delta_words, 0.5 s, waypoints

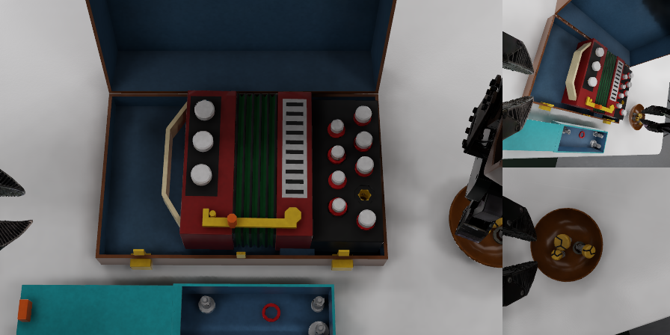R 233 792 254, 1 100 0, -34 1 -94, 26. L -241 706 228, 70 68 21, 29 -1 -96, 29. Camera 861, -1 93 36, 100 1 0

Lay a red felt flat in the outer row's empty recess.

R left 99 up 8 near 47 tipaway 1 cw 32 close 1 L right 0 tipaway 0 open 1
